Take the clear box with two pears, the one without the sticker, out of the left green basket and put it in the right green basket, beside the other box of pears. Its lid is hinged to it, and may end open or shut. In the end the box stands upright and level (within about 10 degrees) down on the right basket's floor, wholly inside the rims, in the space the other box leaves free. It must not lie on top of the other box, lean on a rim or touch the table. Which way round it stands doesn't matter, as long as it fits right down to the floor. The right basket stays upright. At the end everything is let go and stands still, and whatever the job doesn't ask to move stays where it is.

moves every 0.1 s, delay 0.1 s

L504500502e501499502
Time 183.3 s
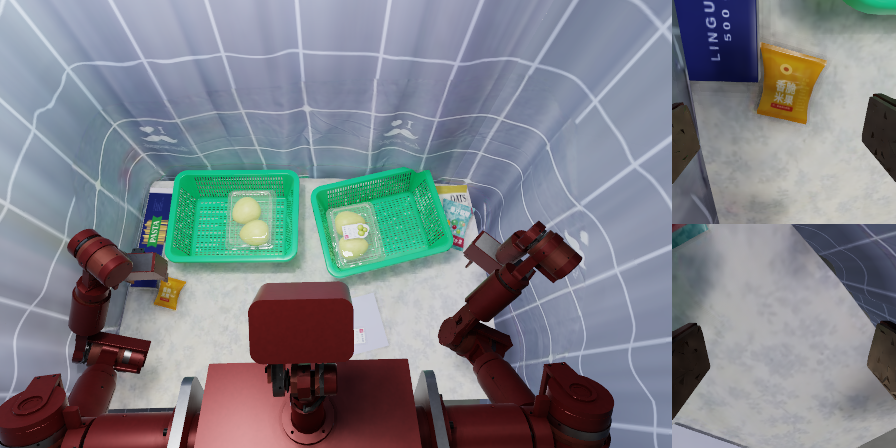C569 R597768320500600498574498433074e572748281 L392766316503600503600497505074e374748273

L515501506499503500500e505497507
L528500514499505500500e510493515
L540499520500506501500e514488522
L550498524500508502500e518484528
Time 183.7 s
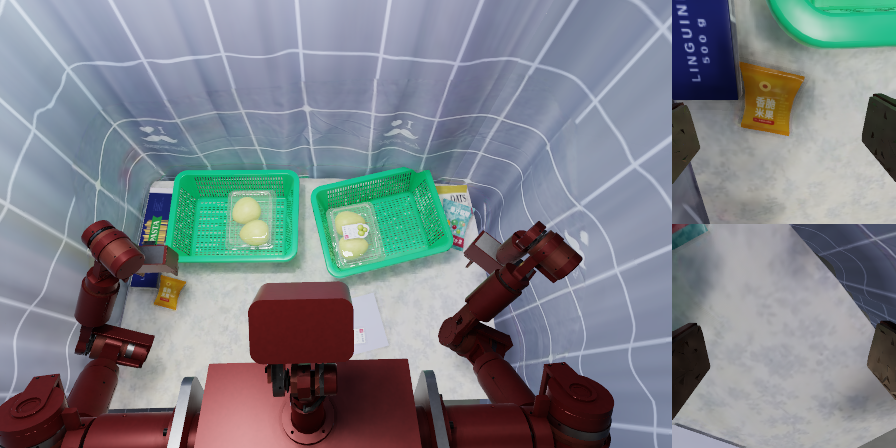C569 R597768320500600498574498433074e572748281 L400766322503600503600497501074e376745278

L556497525500508502500e522479532
L560497525501507504500e525474533
L560498523502506506500e528469534
L556498522502505507500e529466532
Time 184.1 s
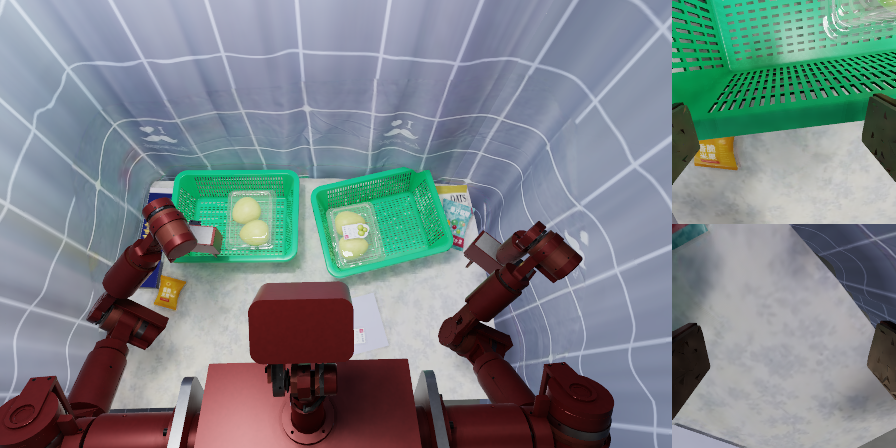C569 R597768320500600498574498433074e572748281 L425764334498600505600502491074e386735292

L550498522503503508500e531462530
L543498522505500509500e531461526
L535498522507498510500e530461521
L527497523508497509500e529463517
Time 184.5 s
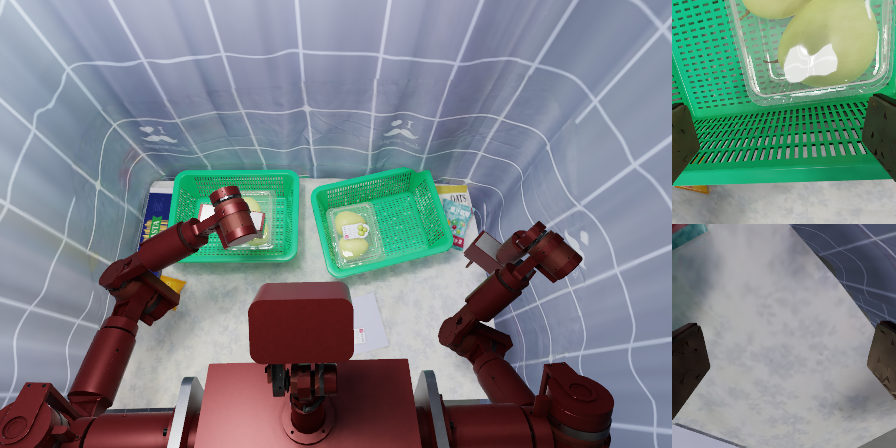C569 R597768320500600498574498433074e572748281 L445763345486598511598515491074e398718305

L519496524508496508500e526466512
L513495523508496507500e523470509
L508494520508496506500e519475506
L504495514506496505500e514482503
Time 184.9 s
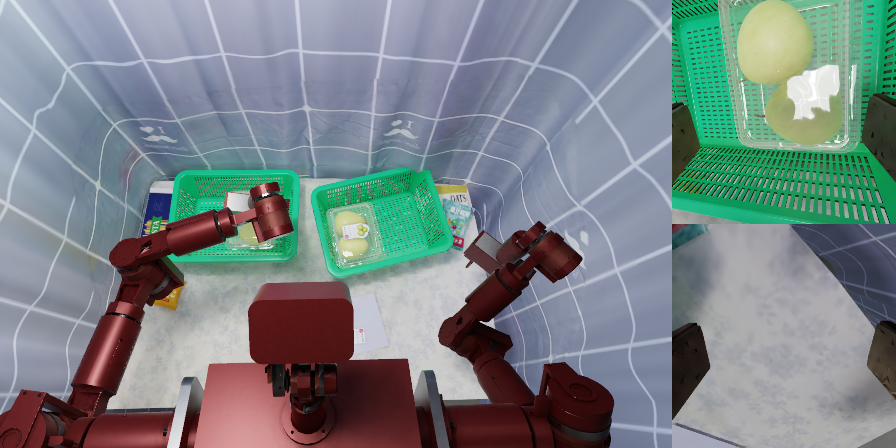C569 R597768320500600498574498433074e572748281 L452760357474594522596527501074e408704311

L502498507503498503500e509491501
Le503498500
L500503497
L500503497
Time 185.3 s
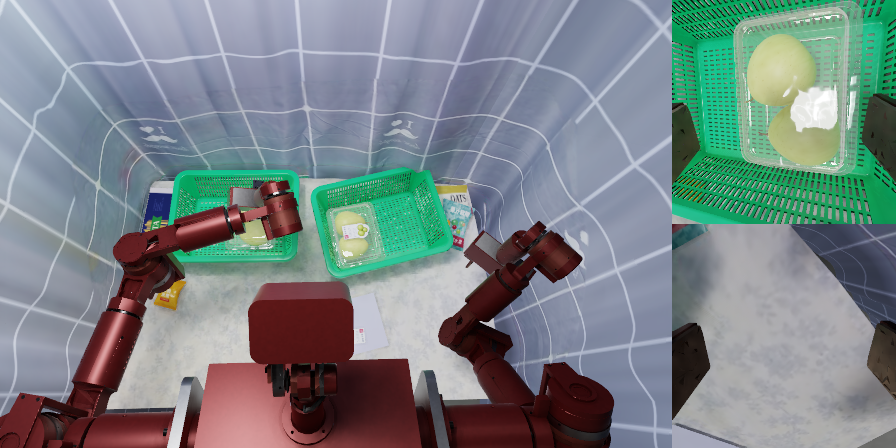C569 R597768320500600498574498433074e572748281 L453759361470592526595530505074e412700312

L500503497
L500503497
L500503497
L500502498
L500501499
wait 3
L501505499498500500500
L502510499
L503511500497500500500
L503512500496500500500
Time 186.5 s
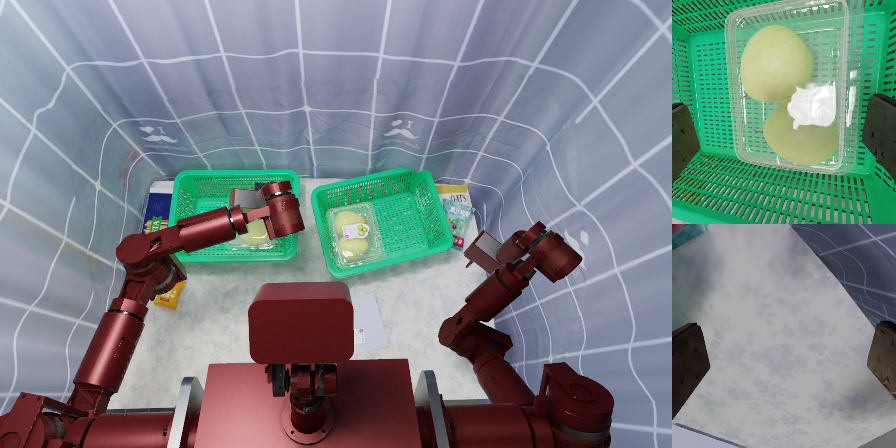C569 R597768320500600498574498433074e572748281 L454762360470592523595530504074e413701311

L503512500
L503513499497499500500
L503513499496499500500
L503512499e506497499
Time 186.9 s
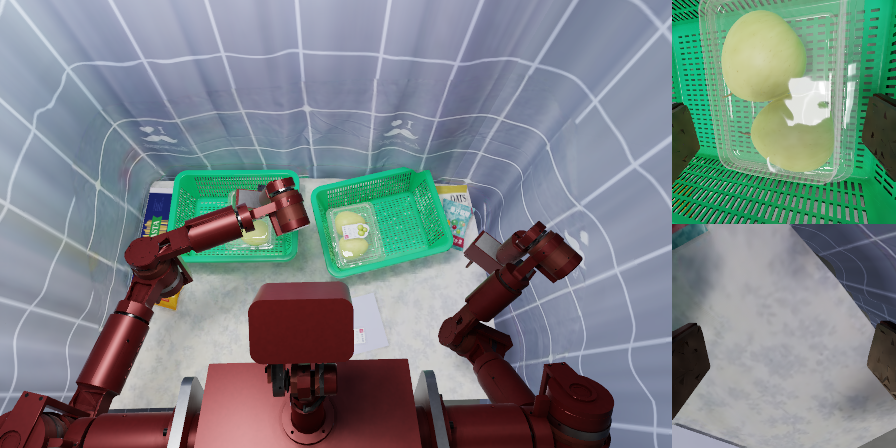C569 R597768320500600498574498433074e572748281 L455767360470593518595530503074e416702310

L502512500498500500500e504497500
L501512501
L502513500
L501513499
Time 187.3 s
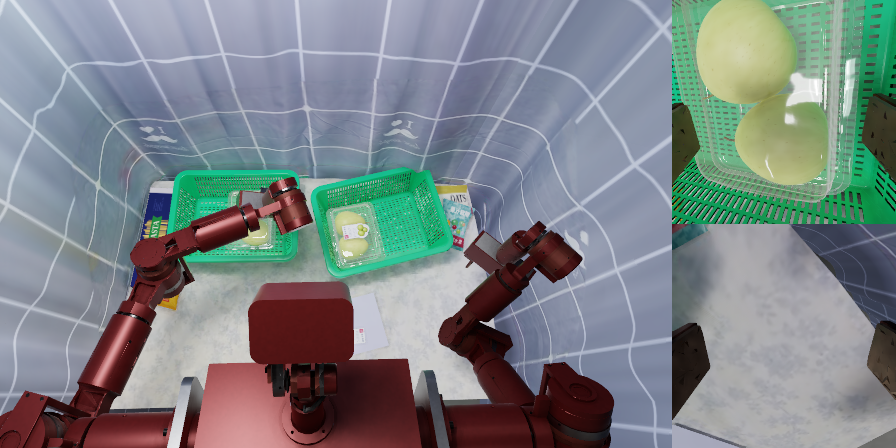C569 R597768320500600498574498433074e572748281 L456773360470594516595530503074e418702309

L500513499
L499513500
L494507500
L489502500
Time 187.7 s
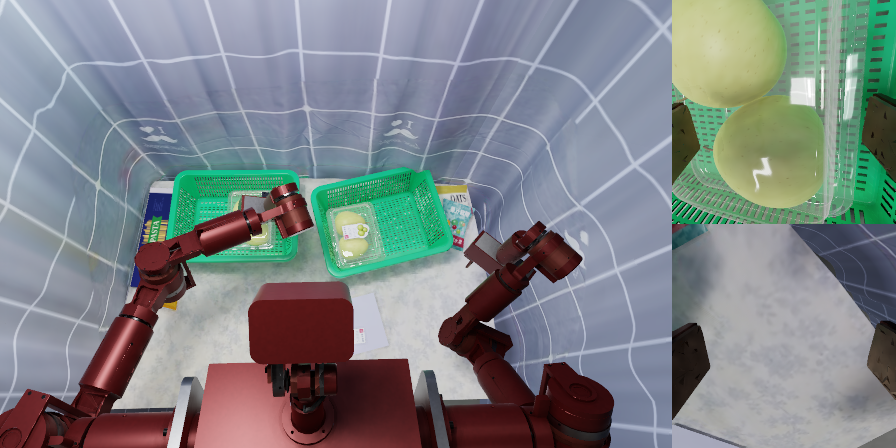C569 R597768320500600498574498433074e572748281 L455778360470594516595530502074e418704309

L488500500499501500500e484495506
L488500499499503500500e483495506
L492499500
L493499500500501500500
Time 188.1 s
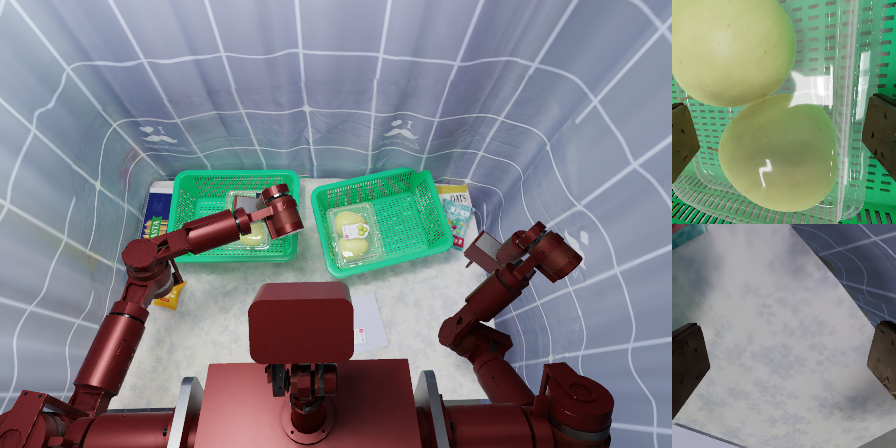C569 R597768320500600498574498433074e572748281 L451778359471594516595530500074e413704310

L491499499500502500500
L491500499
L492500500500502500500
L493500500
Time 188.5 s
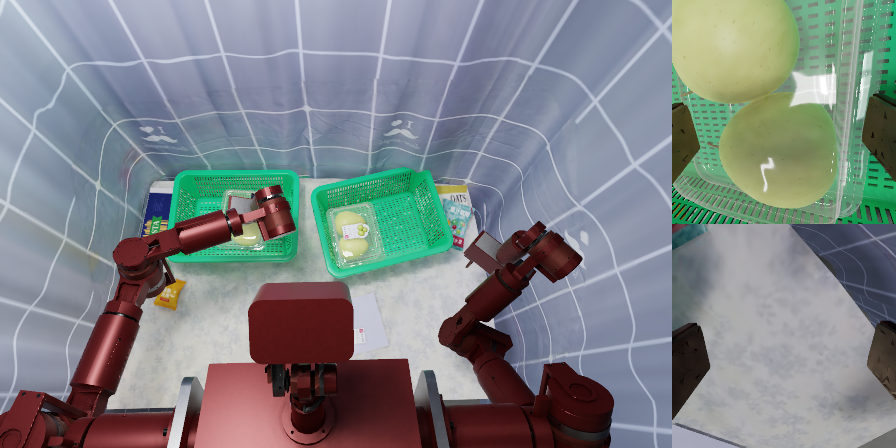C569 R597768320500600498574498433074e572748281 L448778359471594517595530498074e408704311

L493500499500502500500
L494499499
L496500500
L497500500
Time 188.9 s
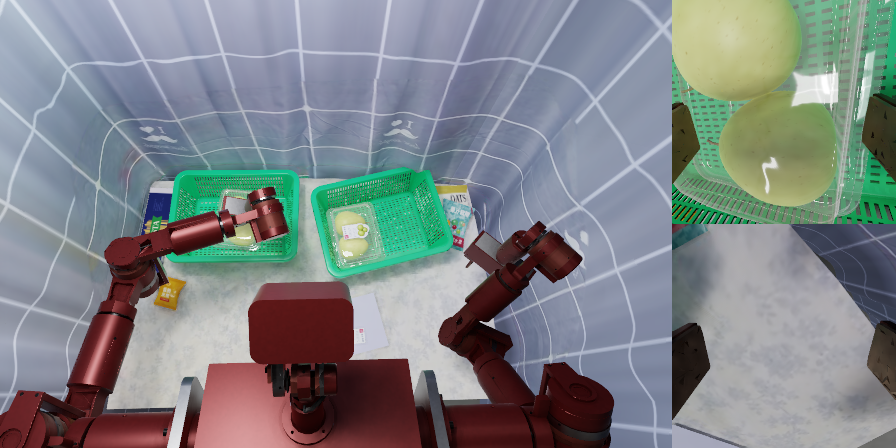C569 R597768320500600498574498433074e572748281 L446778359472594517595530495074e405705311

L496499500500501500500
L495500500
L496500500500501500500
L497500500
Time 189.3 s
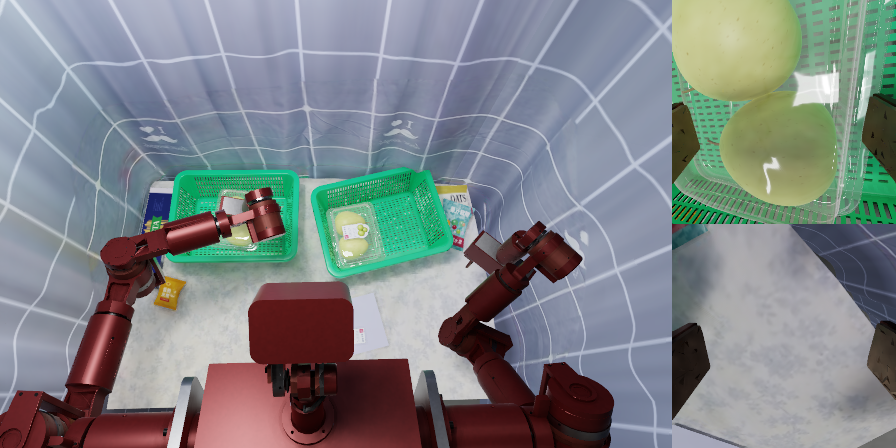C569 R597768320500600498574498433074e572748281 L444778358472594518595529494074e403705311

L496500500
L497500500500501500500
L498500500
L498500500
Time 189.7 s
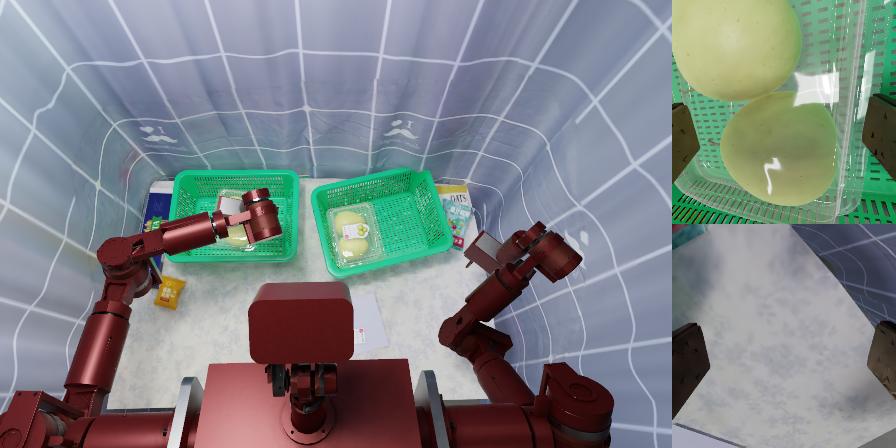C569 R597768320500600498574498433074e572748281 L443778358472594518595529493074e401705311

L497500500
L497499500500501500500
L497499500
L497500500
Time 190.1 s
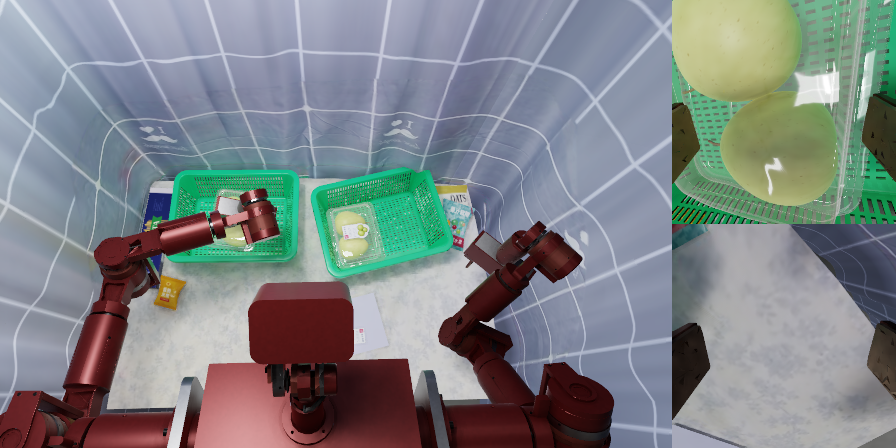C569 R597768320500600498574498433074e572748281 L442778358473594518595529492074e400705311

L498500500
L498500500500501500500
L497500499
L497500499
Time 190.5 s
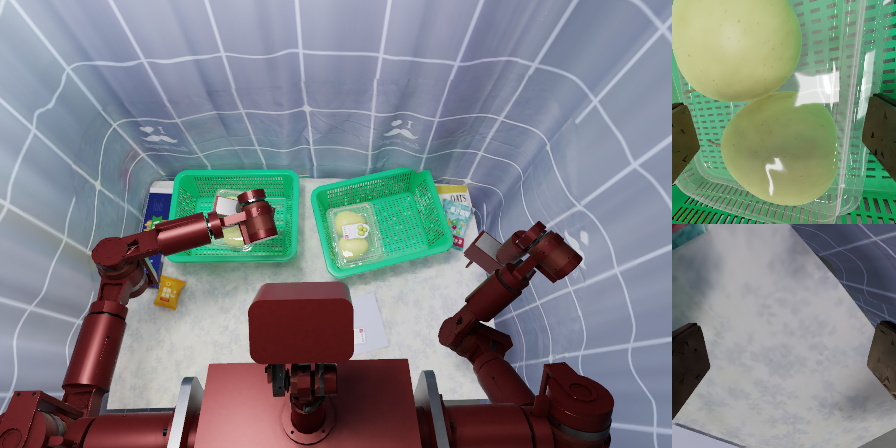C569 R597768320500600498574498433074e572748281 L441777358473594519595529491074e399705311

L498500500
hold
hold
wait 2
L503499504501502505500
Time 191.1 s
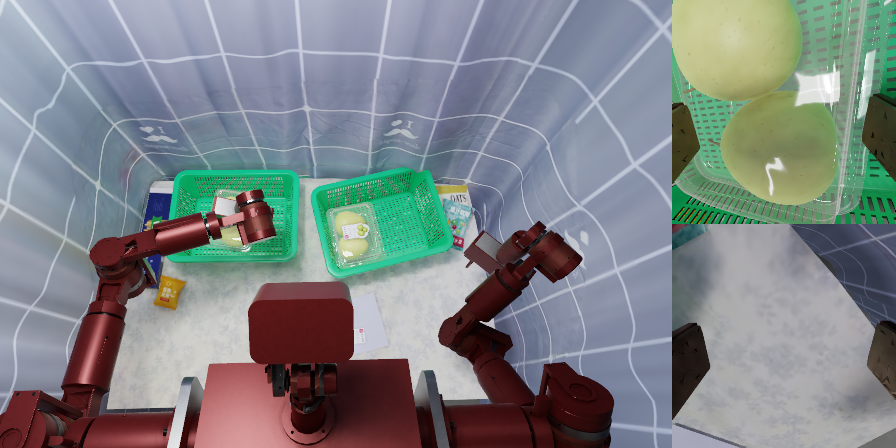C569 R597768320500600498574498433074e572748281 L440777358473594519595529491074e399705311

L506498507502503509500
L509497508502502510500
L509497509502502511500
L509501507502502512500
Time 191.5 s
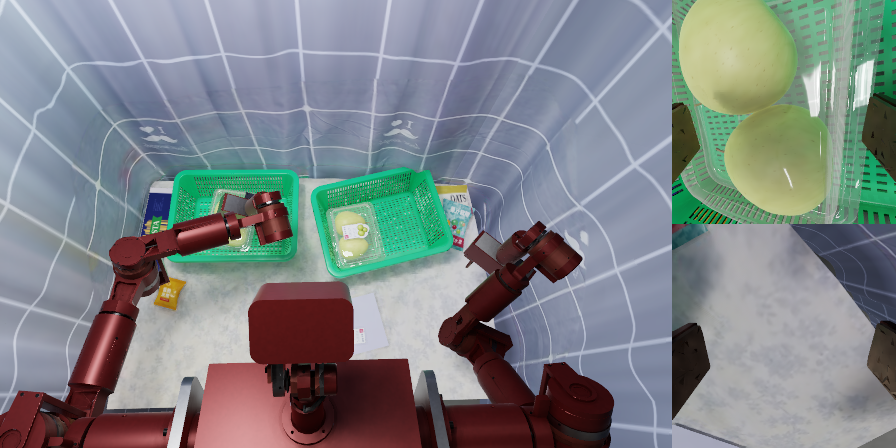C569 R597768320500600498574498433074e572748281 L442777361461590521590542489074e410704310

L509505505502502513500
L506508502502501511500
L504511499502500509500
L499508499501500505500
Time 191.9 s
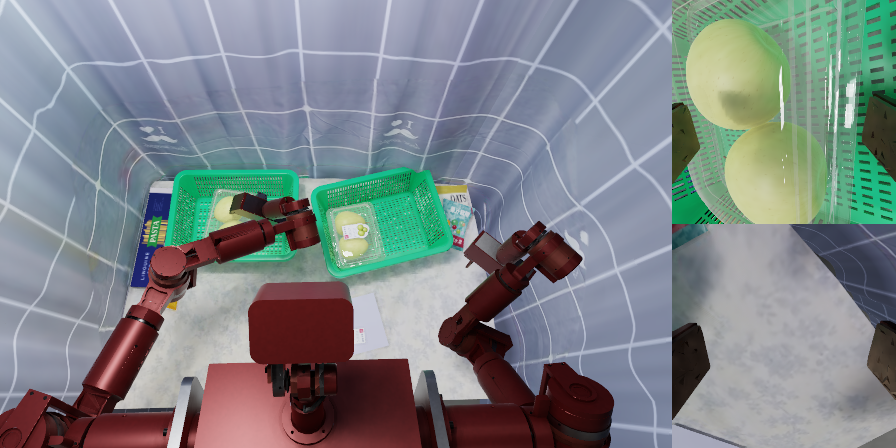C569 R597768320500600498574498433074e572748281 L444779363446580524581558489074e426705306

L495505500
L493501502
L494497501
L496496501
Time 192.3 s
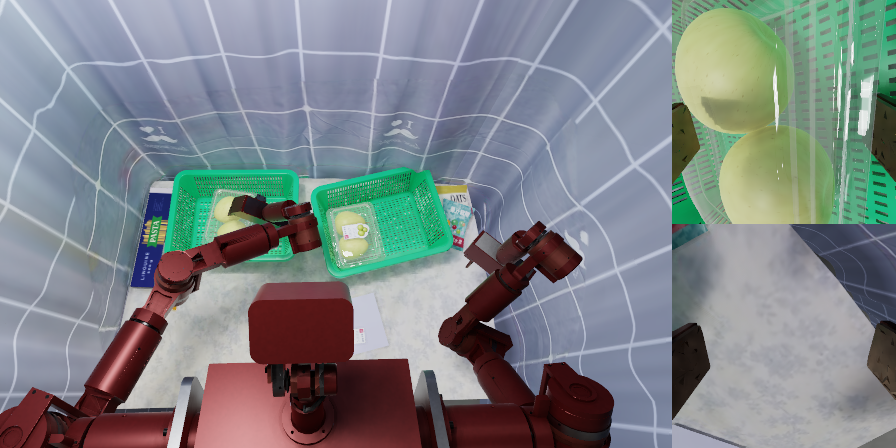C569 R597768320500600498574498433074e572748281 L443781363444579524579560488074e428707305

L498496501
L498496501
L498496501
L498496500e496492504
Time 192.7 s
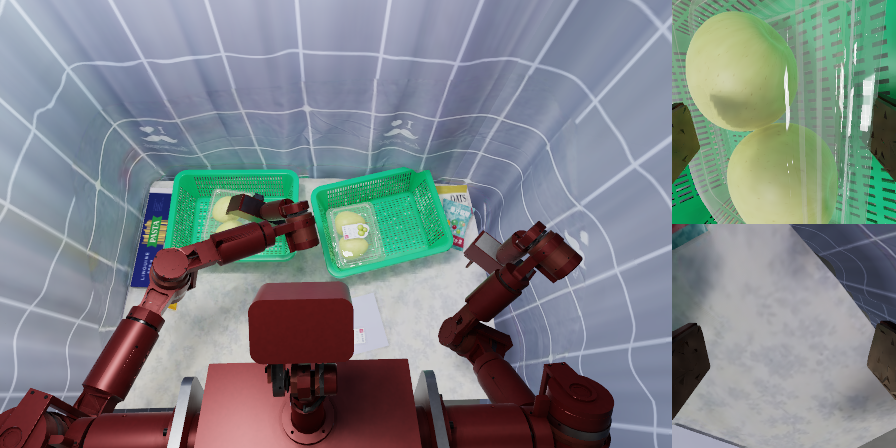C569 R597768320500600498574498433074e572748281 L442780363444579524579560488074e426705306

L498496500e496492504
L498496501
L498496501
L498494501
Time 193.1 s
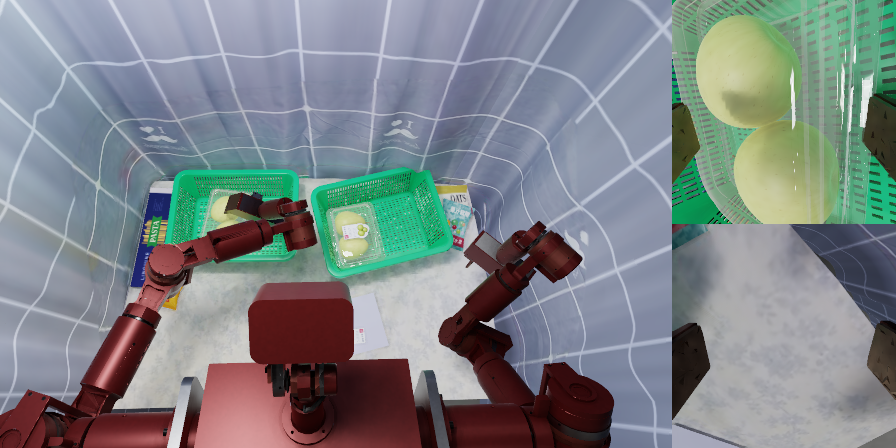C569 R597768320500600498574498433074e572748281 L441778363444579524579560488074e424703308

L497492501500500501500
L496491501501500504500
L495490501501500506500
L495489501501500505500
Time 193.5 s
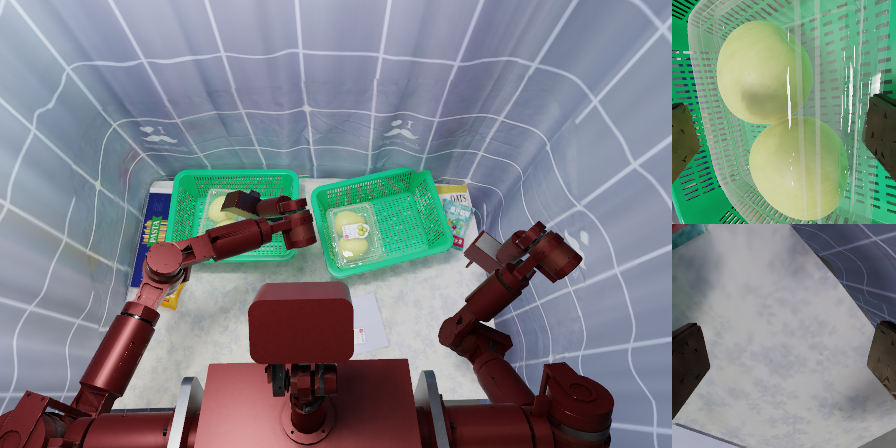C569 R597768320500600498574498433074e572748281 L439775363441577525577563489074e424702308

L494490501501500503500
L492491502
L490491502
L490491502500500498500
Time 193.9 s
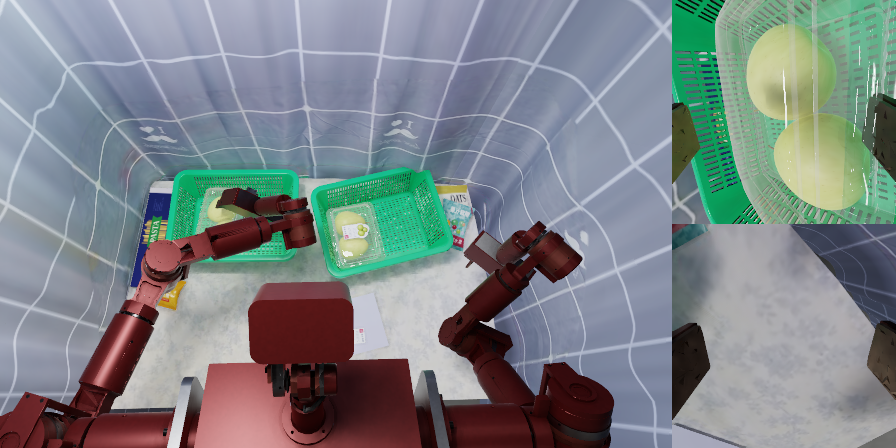C569 R597768320500600498574498433074e572748281 L436771364438574526574566489074e423700309

L490491502500500497500
L489491502499499497500
L490491502499499496500
L491491502500500496500
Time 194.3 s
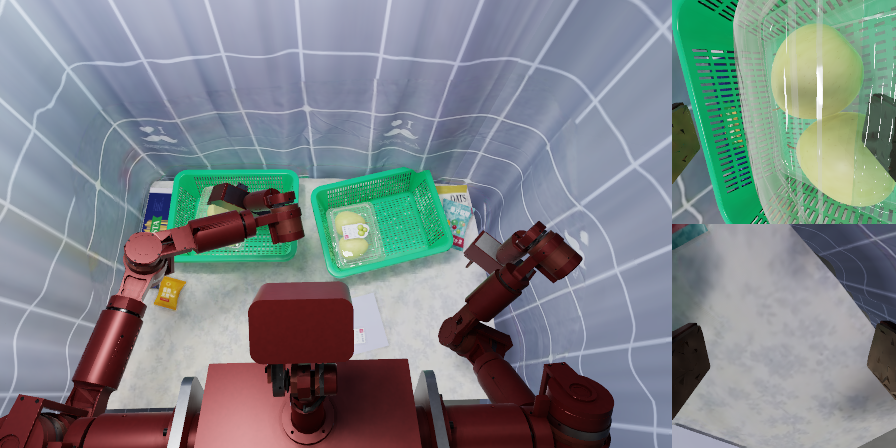C569 R597768320500600498574498433074e572748281 L432767364441577525577563489074e415697312

L490491502500500497500
L490491502499500497500
L491490502499500497500
L491491502500500497500
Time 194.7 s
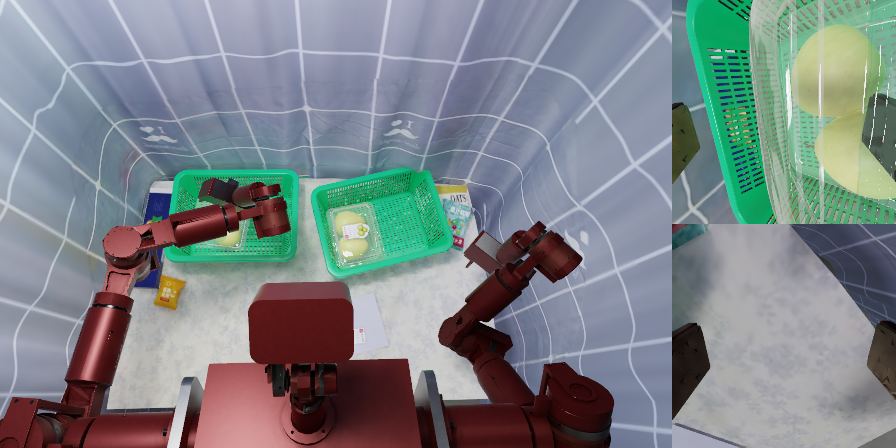C569 R597768320500600498574498433074e572748281 L428763365445580524580559488074e407695313

L490491502500500497500
L489492502
L489493502500500498500
L489493502500500497500
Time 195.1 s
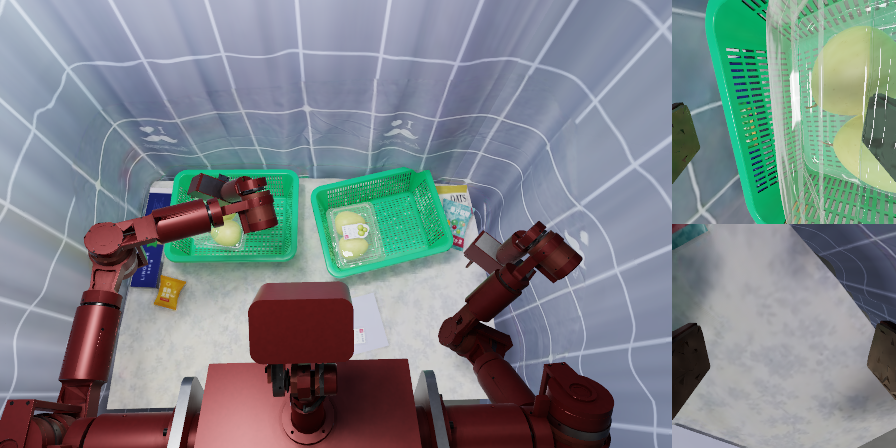C569 R597768320500600498574498433074e572748281 L424759366448582524582556488074e400692314

L489493502499499498500
L489494502499500498500
L489494502
L488494503
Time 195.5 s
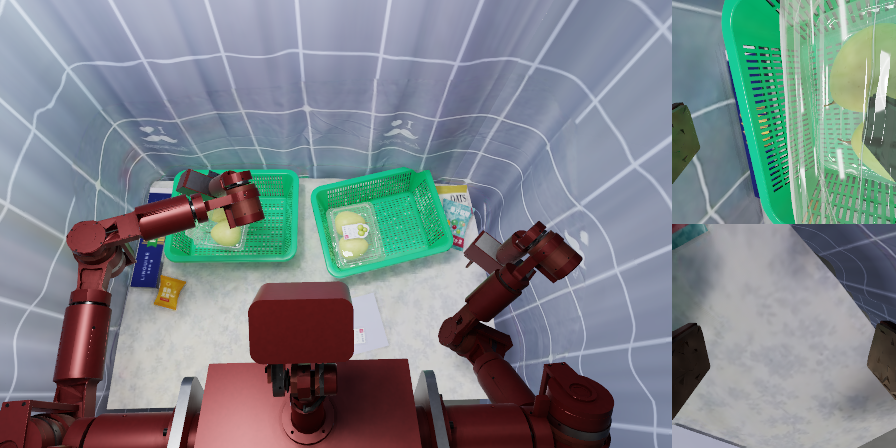C569 R597768320500600498574498433074e572748281 L419756366451584523584553487074e393691314

L488495503
L488496502
L488495502
L495493501
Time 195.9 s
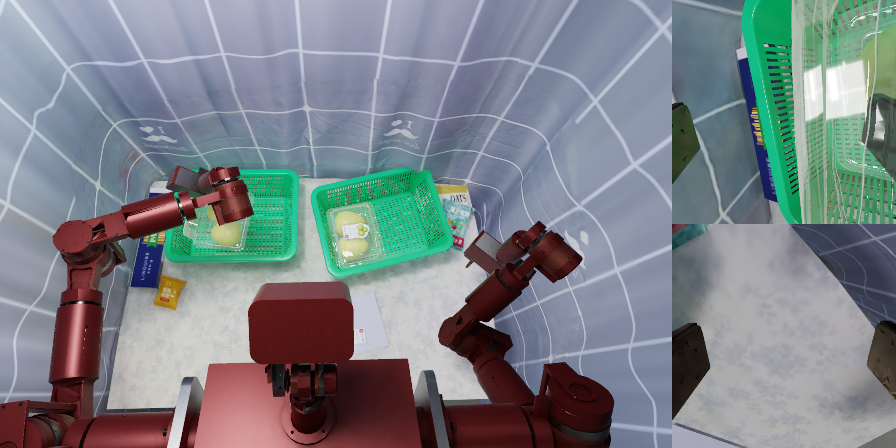C569 R597768320500600498574498433074e572748281 L414754367451584523584553487074e389689314

L502492500
L507493499500500500494
L510493498500500500494
L511492498500500500491
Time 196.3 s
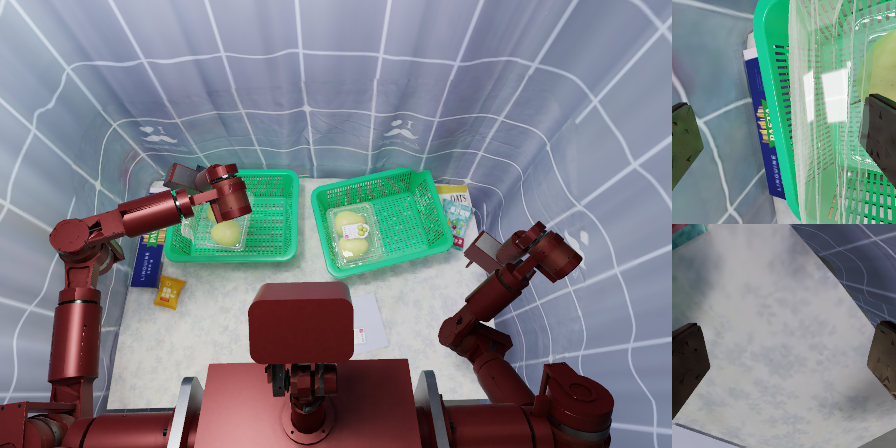C569 R597768320500600498574498433074e572748281 L414751367451584524584553487070e389688314

L510491499500500500492
L509490499500500499485
L508489499500500499487
L506488499501500500484
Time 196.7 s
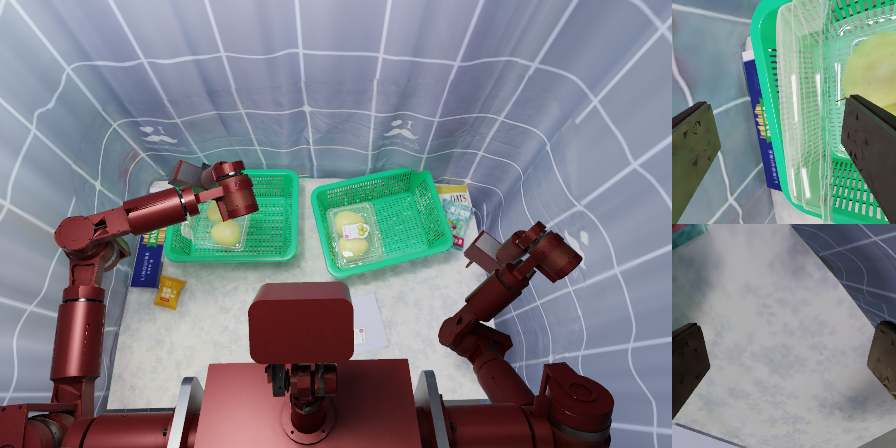C569 R597768320500600498574498433074e572748281 L418747366451584524584552487054e392686315

L506488499501500500486
L506489499500500500485
L506490499500500500488
L503494500
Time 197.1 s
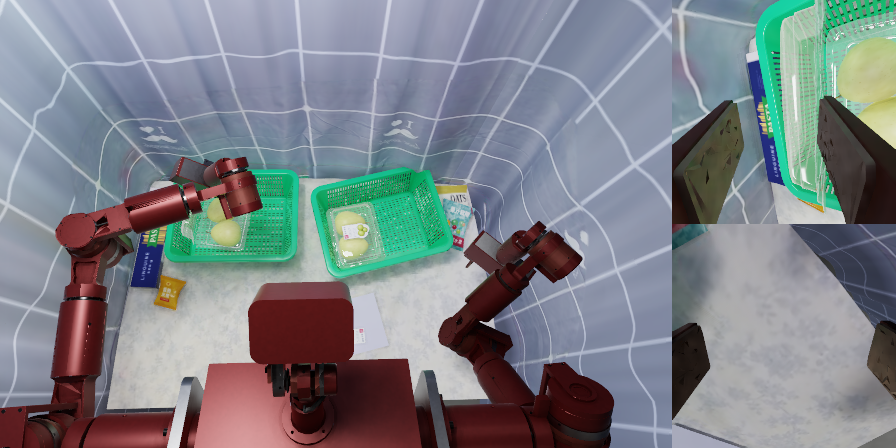C569 R597768320500600498574498433074e572748281 L421742366451584524584553488032e394683315

hold
hold
hold
L505510499498499497500e502504500
L518535497492499488500e501513499
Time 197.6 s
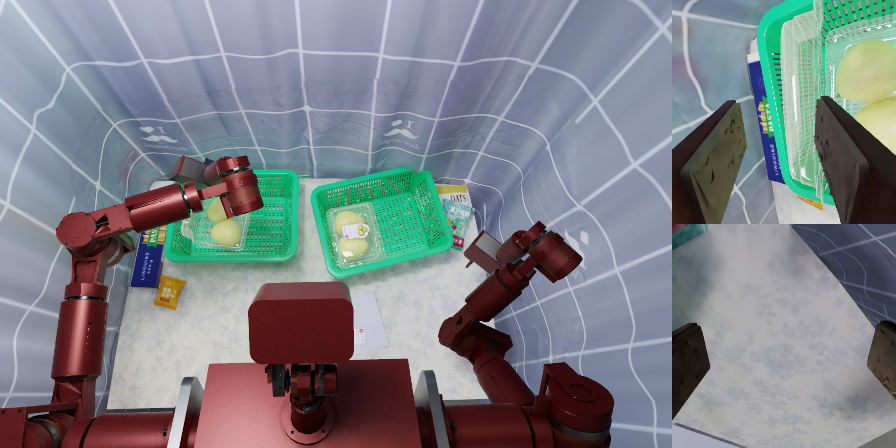C569 R597768320500600498574498433074e572748281 L422742366452584524585552488030e395683315

L532559494487499479500e500523498
L541568492486496473500e499530496
L543564492488494472500e499531495
L537551495491493476500e499526495
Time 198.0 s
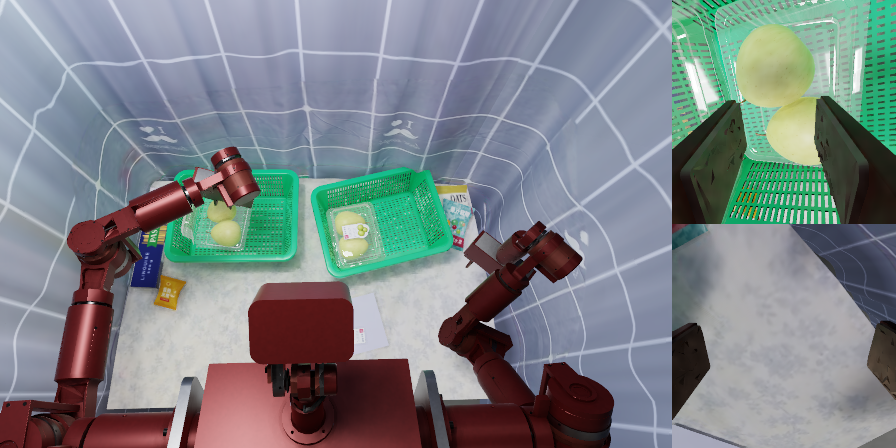C569 R597768320500600498574498433074e572748281 L436766364482598507597518485030e395692314

L523531498495495485500e500517496
L509511499499498495500e500507498
L502502499
hold
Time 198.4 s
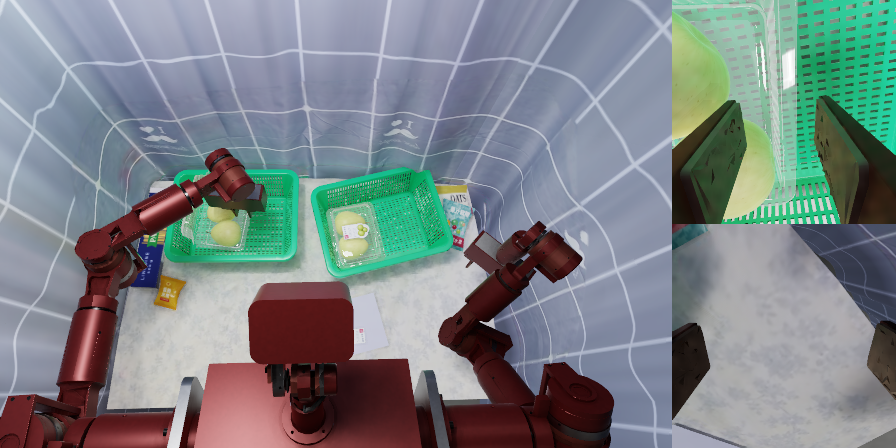C569 R597768320500600498574498433074e572748281 L444777364501600501600499490030e394699313

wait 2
L500505499
L500509498499501500500
L501511498
L501512498
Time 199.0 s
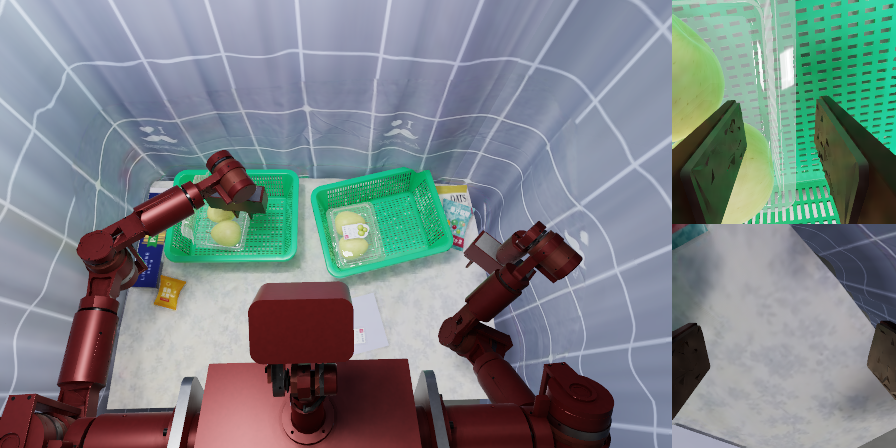C569 R597768320500600498574498433074e572748281 L445779363501600500599499489030e395700312

L500513498500501500500
L500513499
L501513499
L501513499
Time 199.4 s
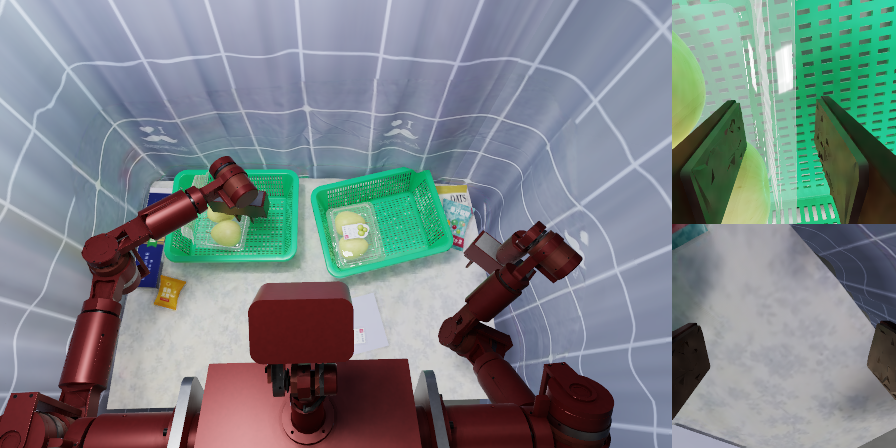C569 R597768320500600498574498433074e572748281 L445785362501600500599499489030e396703312

L500512500
L500511500
L500506500500501500471
L500501500500501500471
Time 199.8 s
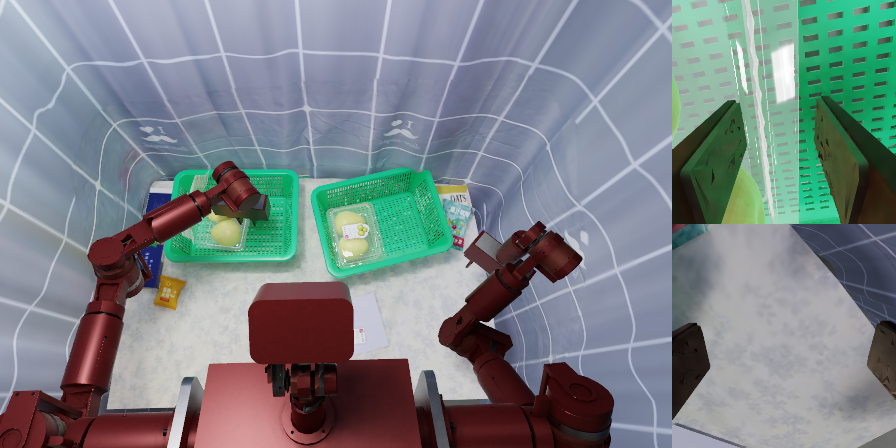C569 R597768320500600498574498433074e572748281 L445789362501600500599499488019e397705311

L500500500500500500493
L500501500500500500493
L500501500500500500494
hold
L502496500
L505492500
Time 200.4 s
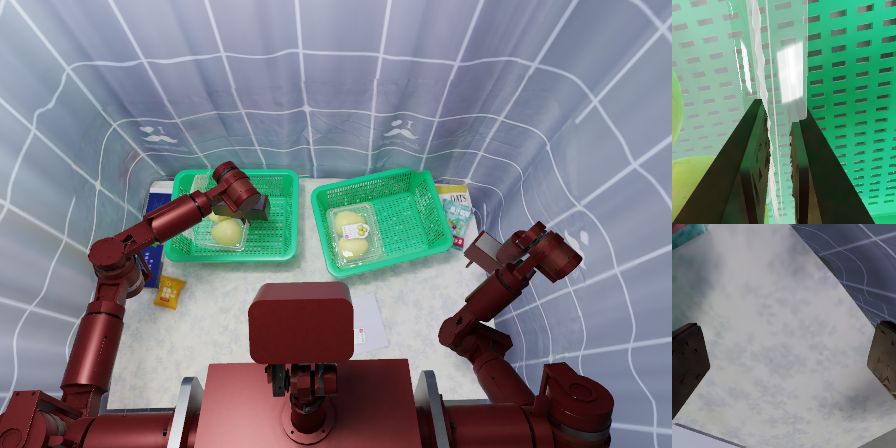C569 R597768320500600498574498433074e572748281 L445790362501600500599500488007e397705311

L506490500
L507489500
L507489500
L507489500
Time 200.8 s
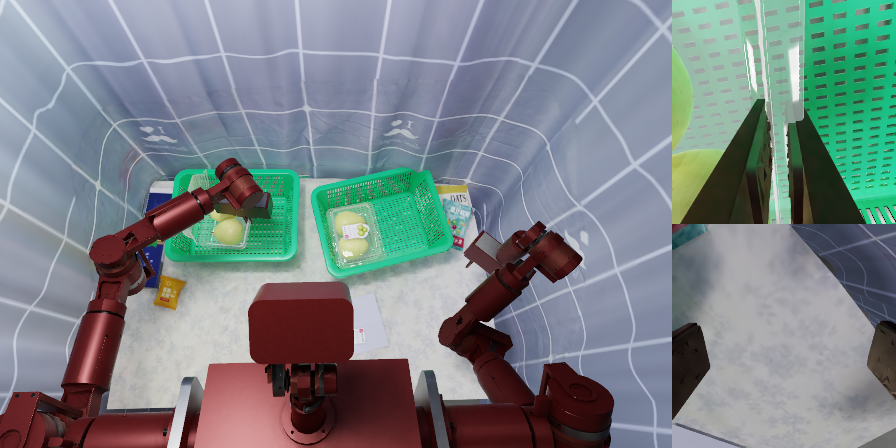C569 R597768320500600498574498433074e572748281 L447786363500600500599500488004e399703312

L506488500
L505487500
L504488500
L503487500
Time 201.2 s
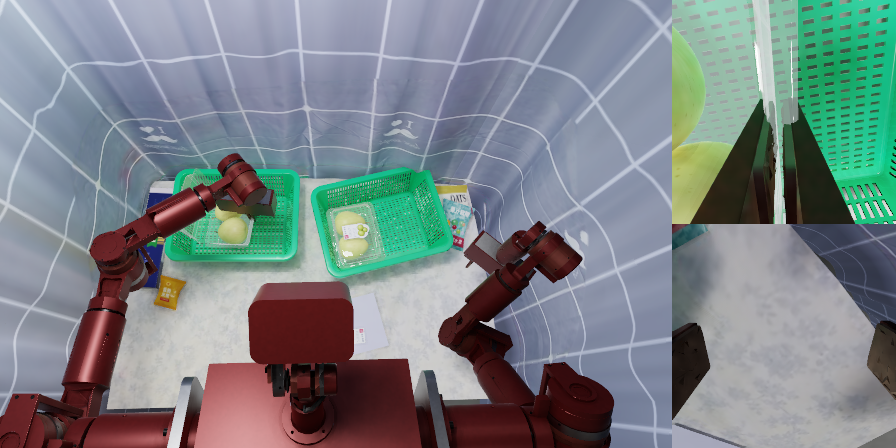C569 R597768320500600498574498433074e572748281 L450781362501600500599499488002e400700312

L502487500
L501487501
L501487500
L502487500
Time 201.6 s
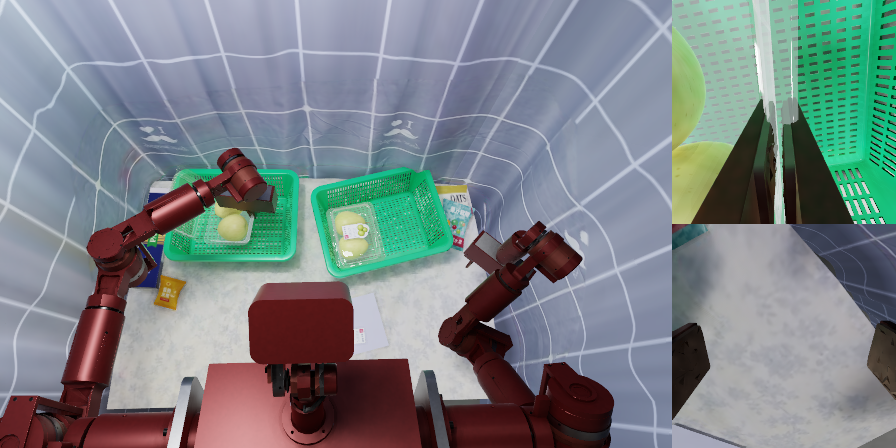C569 R597768320500600498574498433074e572748281 L451775362501600500599499488002e400697313

L501487501
L501486500
L501486500
L501487501
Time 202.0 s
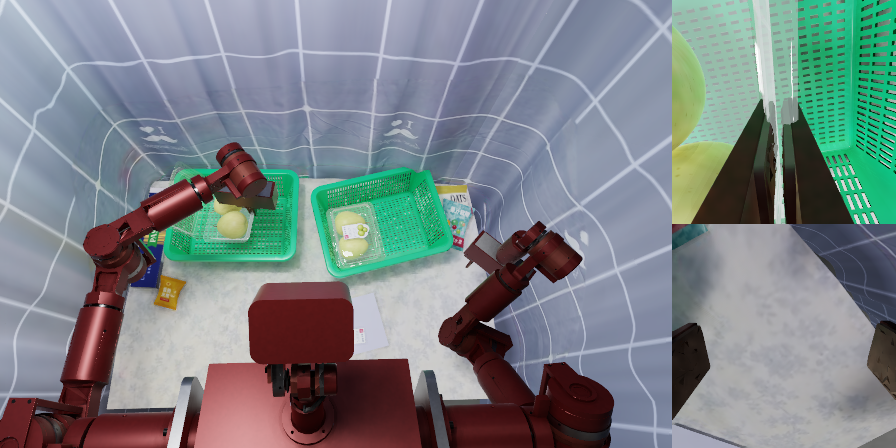C569 R597768320500600498574498433074e572748281 L452769362501600500599499488002e400694314

L501487501
L501487500
L501487500
L501487500
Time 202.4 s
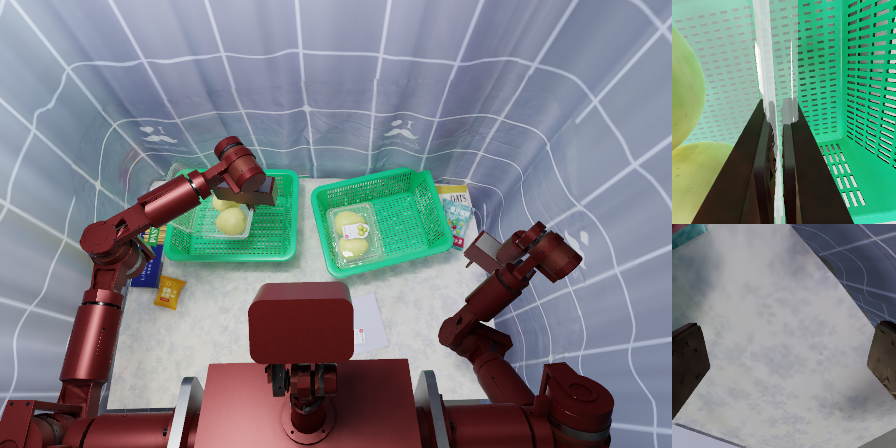C569 R597768320500600498574498433074e572748281 L453764362501600500599499488002e400691314

L502487500
L502487500
L501487501
L501488501
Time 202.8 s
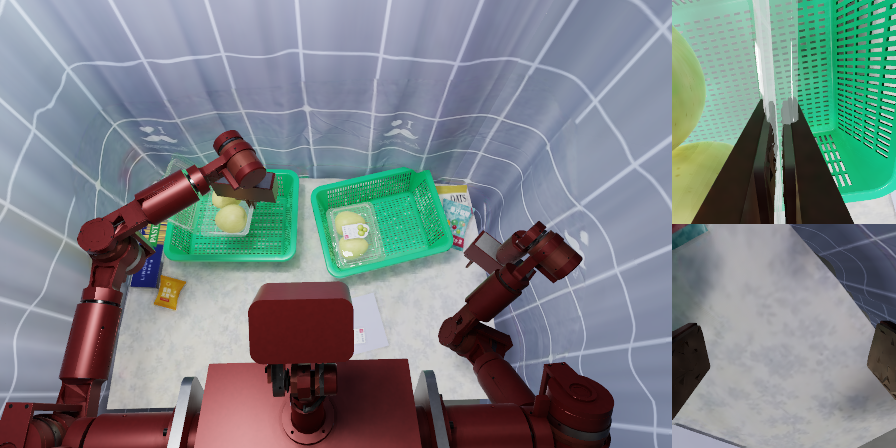C569 R597768320500600498574498433074e572748281 L454758362501600500599499488002e401688315

L500494500
hold
hold
hold
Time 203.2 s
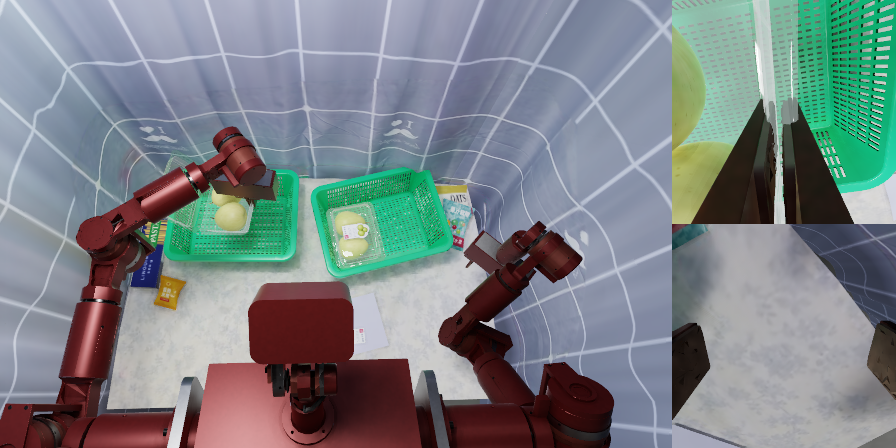C569 R597768320500600498574499433074e572748281 L454756362501600500599499488002e401687315

R499500501500499500500e500500500
R497499503501495500500e499500500
R494498505502490500500e499500500
R490497508503486501500e499499501
R487495511504481501500e498499501
R483494513504477500500e497499501
